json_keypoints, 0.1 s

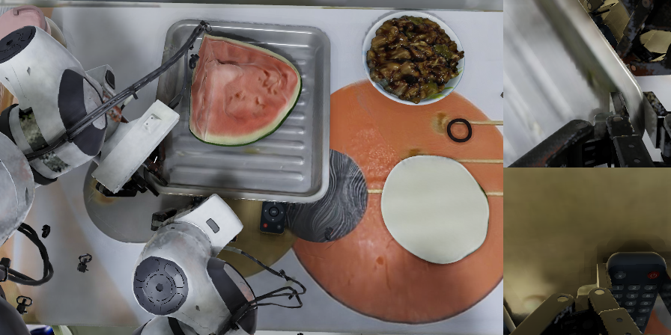R 347 67 17, 44 -7 -89, 16 99 0, 37. L 380 133 102, -28 -37 -89, -78 62 -2, 18. Camera 113 -14 1100, 28 -1 -96, -2 -100 0
{"right": {"points": [293.6, 75.2, 124.7, 342.4, 38.4, 17.5, 351.3, 95.1, 17.4]}, "left": {"points": [412.9, 177.0, 208.3, 365.0, 144.2, 101.6, 394.5, 120.9, 102.2]}}

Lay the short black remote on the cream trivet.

{"right": {"points": [288.4, 74.1, 128.0, 340.0, 55.6, 20.8, 343.1, 75.3, 20.8]}, "left": {"points": [412.8, 177.1, 208.4, 371.7, 138.9, 101.8, 387.7, 126.3, 102.1]}}
